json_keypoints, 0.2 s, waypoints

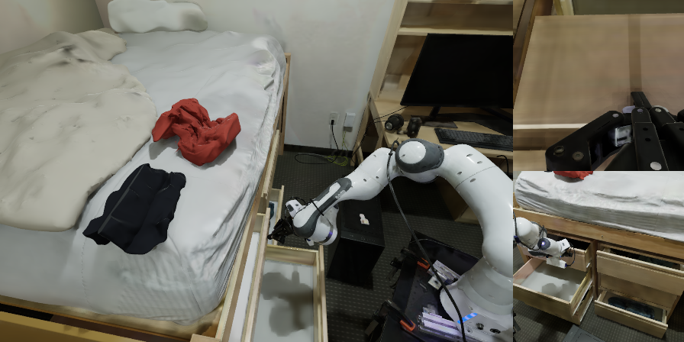R 690 56 -503, 58 31 -76, -46 89 2, 0. Camera 340 667 484, 43 -62 -65, -82 -57 0
{"arm": {"points": [620.7, 18.4, -412.6, 694.3, 46.9, -503.5, 685.2, 64.6, -503.2]}}

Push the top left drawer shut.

{"arm": {"points": [678.2, 47.7, -415.6, 759.3, 75.4, -500.1, 750.6, 93.6, -500.0]}}
